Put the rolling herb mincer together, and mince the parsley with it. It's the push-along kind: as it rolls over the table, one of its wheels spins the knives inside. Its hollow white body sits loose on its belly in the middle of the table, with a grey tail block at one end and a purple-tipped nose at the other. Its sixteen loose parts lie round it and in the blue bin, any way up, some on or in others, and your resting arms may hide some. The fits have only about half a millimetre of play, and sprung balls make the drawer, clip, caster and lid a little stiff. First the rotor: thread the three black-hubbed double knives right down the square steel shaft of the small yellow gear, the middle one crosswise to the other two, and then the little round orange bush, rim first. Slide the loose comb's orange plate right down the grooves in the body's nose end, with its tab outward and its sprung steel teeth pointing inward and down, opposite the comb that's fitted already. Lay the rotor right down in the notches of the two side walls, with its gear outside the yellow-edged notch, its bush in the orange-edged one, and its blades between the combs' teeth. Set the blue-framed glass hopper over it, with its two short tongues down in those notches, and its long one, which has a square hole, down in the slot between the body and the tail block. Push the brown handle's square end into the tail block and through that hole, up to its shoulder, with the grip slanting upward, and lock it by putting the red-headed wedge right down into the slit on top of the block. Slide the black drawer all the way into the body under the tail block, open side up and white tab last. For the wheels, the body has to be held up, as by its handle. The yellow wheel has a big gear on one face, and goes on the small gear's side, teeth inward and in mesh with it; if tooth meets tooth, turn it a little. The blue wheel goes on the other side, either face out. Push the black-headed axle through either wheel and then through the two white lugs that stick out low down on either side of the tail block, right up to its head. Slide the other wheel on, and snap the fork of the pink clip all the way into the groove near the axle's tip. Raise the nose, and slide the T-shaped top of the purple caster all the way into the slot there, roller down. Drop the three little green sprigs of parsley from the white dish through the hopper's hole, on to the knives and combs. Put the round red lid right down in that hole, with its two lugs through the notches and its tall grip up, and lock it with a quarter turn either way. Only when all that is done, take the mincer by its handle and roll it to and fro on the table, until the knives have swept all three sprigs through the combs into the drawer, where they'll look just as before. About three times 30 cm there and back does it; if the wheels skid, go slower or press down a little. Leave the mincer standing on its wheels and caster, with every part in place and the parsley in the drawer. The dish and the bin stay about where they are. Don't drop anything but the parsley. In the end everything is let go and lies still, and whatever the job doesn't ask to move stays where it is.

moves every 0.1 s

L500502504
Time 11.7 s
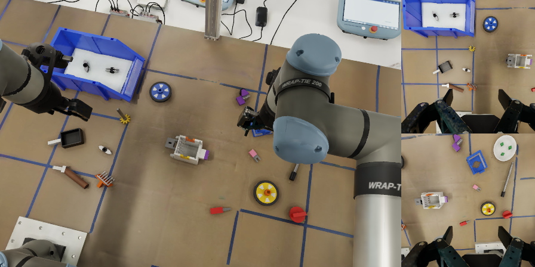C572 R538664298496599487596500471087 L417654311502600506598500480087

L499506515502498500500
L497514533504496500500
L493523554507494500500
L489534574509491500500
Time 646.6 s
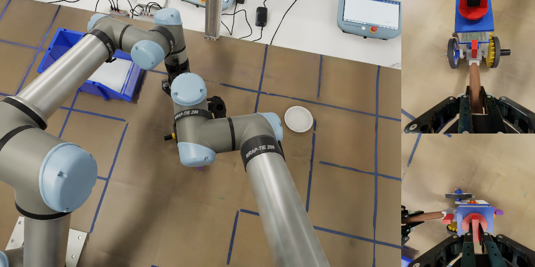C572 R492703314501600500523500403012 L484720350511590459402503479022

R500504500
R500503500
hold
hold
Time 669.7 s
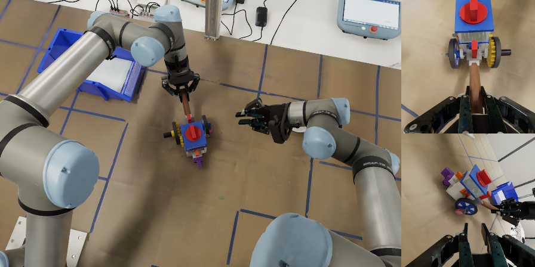C572 R530708330419557516459427555029 L484720353512590459402503479022

L498501507
L498501506
L498501506
L498501506
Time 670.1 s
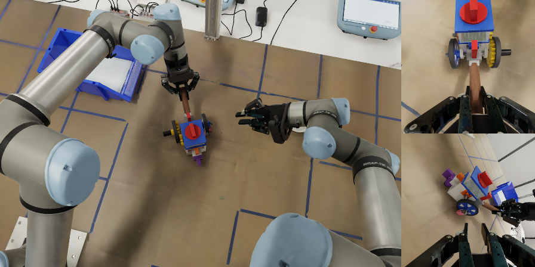C572 R530708330419557516459427555029 L483720355512590459402503479022

L498501505
L498500505
L498500505
L498501505
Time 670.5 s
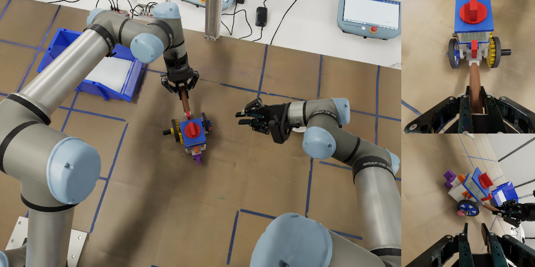C572 R530708330419557516459427555029 L483720356512590459402503479022

L499501504
L499501504
L499501504
L499501504
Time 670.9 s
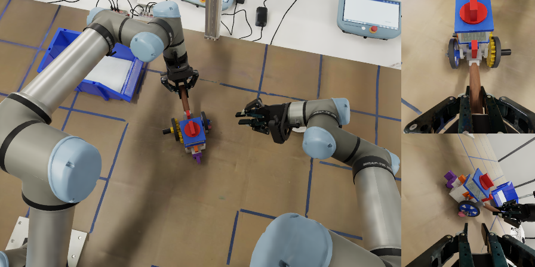C572 R530708330419557516459427555029 L483720357512590459402503479022

L499501505
L499500504
L499500503
L499500502
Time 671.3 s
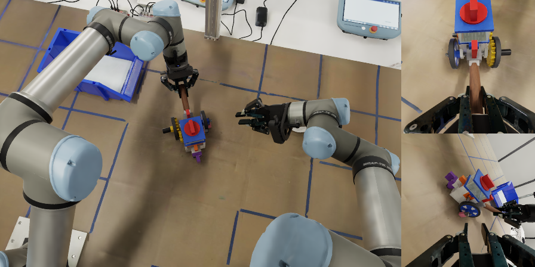C572 R530708330419557516459427555029 L483720357511590459402503479022

hold
hold
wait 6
L501501494
L503501488
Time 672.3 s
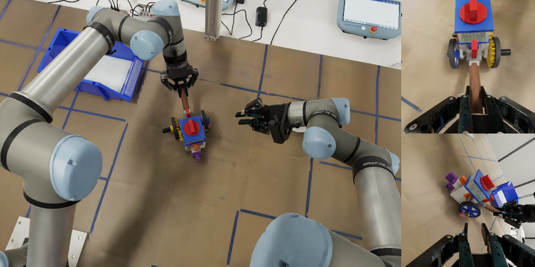C572 R530708330419557516459427555029 L483720358511590458402503479022

L504501482
L505499481
L505498479
L506498478
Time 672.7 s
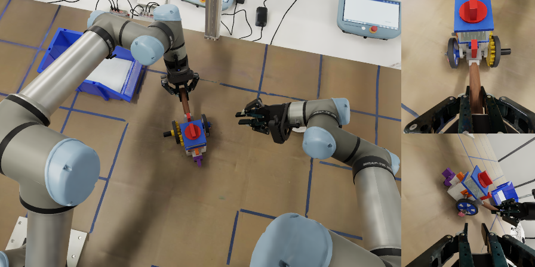C572 R530708330419557516459427555029 L483721353511590458402502479022

L506498476
L506498475
L506498475
L506498475
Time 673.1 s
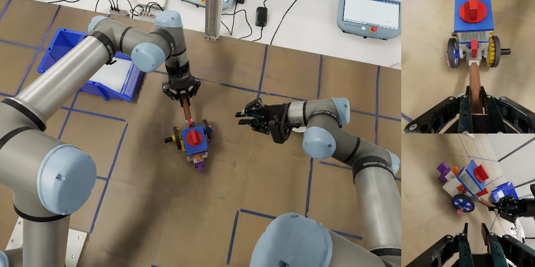C572 R530708330419557516459427555029 L485721348511590458402502479022

L506499475
L505499480
L505499480
L506499479
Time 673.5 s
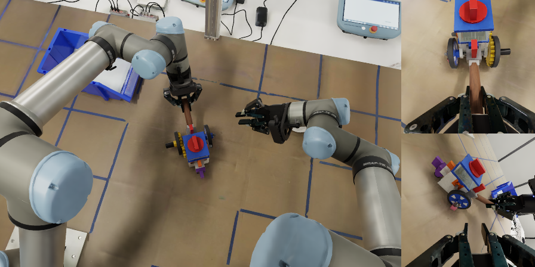C572 R530708330419557516459427555029 L486721343511590458402502479022

L506498478
L506498476
L506498476
L506498475
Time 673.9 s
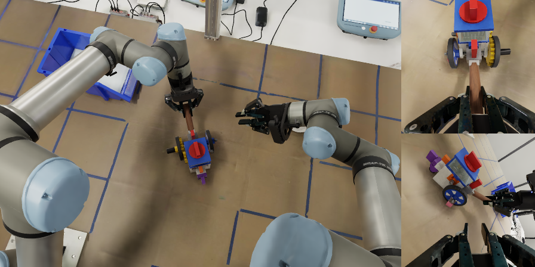C572 R530708330419557516459427555029 L487721337511590458402502479022

L506498475
L505499480
L505499480
L506499479
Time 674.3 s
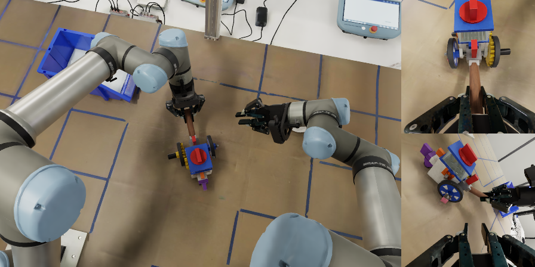C572 R530708330419557516459427555029 L488721332511590458402502479022

L506498478
L506498476
L506498475
L506498475
